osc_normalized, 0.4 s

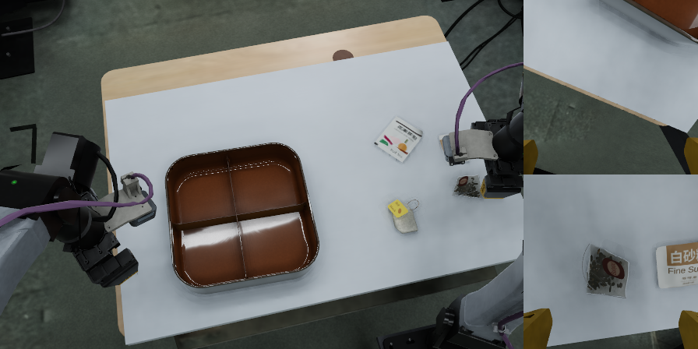R 280 -465 81, 5 7 -100, 98 -19 4, 79. L 261 202 128, 6 -10 -99, -91 -42 -1, 92. Camera -3 8 852, 41 -9 -91, -21 -98 0

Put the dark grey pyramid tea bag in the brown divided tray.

[-0.001, -0.001, -0.098, -0.009, 0.010, -0.017, -0.71, -0.022, 0.023, 0.041, 0.028, 0.049, 0.051, -1.00]
